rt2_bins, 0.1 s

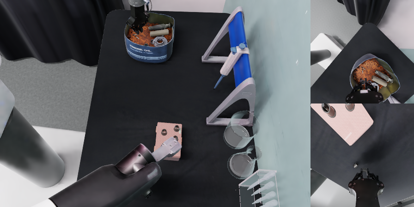R 467 -124 46, 0 2 -100, 75 -66 -1, 16. L 384 437 127, -1 1 -100, 68 73 0, 10. Camera 533 -286 888, -6 48 -88, 99 12 0

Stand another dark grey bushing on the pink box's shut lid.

0 129 127 127 127 127 112 255 128 128 128 128 128 128 223
